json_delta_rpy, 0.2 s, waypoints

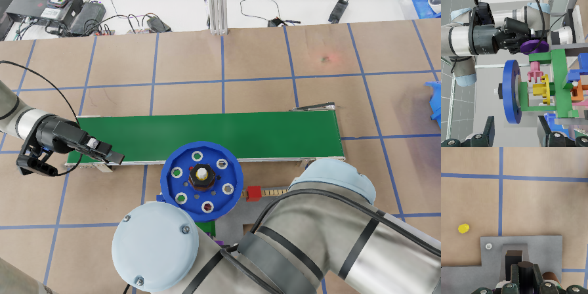R 204 49 236, 0 0 -100, -5 100 0, 17. L 403 216 289, -40 -91 10, 1 -11 -99, 48. Camera 179 -22 807, 41 3 -91, -2 -100 -5

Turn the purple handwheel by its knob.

{"right": {"position": {"x": 0.7, "y": -15.8, "z": -5.6}, "rotation": {"roll": 0.1, "pitch": -0.4, "yaw": -0.3}, "grip": 0.00}, "left": {"position": {"x": 0.2, "y": 0.6, "z": 0.7}, "rotation": {"roll": -0.1, "pitch": 0.3, "yaw": 0.5}, "grip": 0.54}}
